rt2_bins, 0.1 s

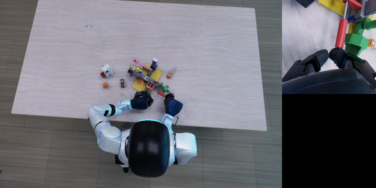R 231 -119 31, 52 21 -83, 85 -24 47, 0, tips -14 88 123, -12 94 121, -51 51 54. L 256 4 49, 84 -31 -45, -35 -94 0, 27, tips 3 64 127, 3 98 131, 43 43 56. Camera 31 27 996, 23 1 -97, 3 -100 0

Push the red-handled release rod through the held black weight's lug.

0 128 128 128 128 128 128 255 128 128 128 128 128 128 128 128 128 126 129 129 128 128 128 167 128 128 128 128 128 128 128 128 128
